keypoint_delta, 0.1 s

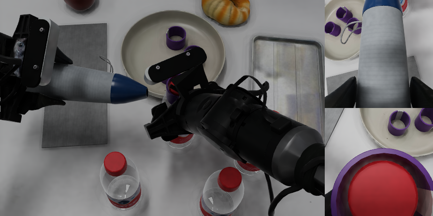R 27 573 291, -23 83 50, 90 -1 44, 55. L -153 511 305, 50 84 22, -14 33 -93, 54. Camera 688, 0 89 45, 100 0 0

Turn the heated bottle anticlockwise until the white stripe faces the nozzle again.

R513500506495497481444498486 L500500500503492523497508477
